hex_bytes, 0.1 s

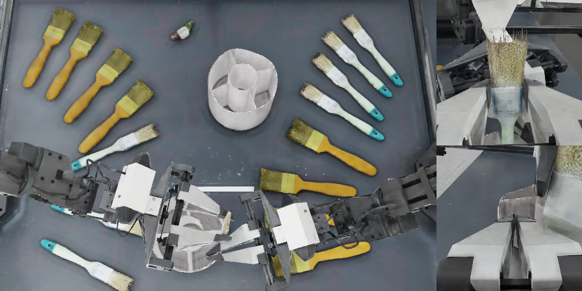R -6 710 29, -96 13 -26, -26 0 96, 0. L 3 662 67, 97 14 -20, -18 -13 -97, 25. Camera 822, 0 96 28, 100 0 0

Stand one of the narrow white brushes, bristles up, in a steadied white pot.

800800800800800800FFF7DC7FD805800800800FFF
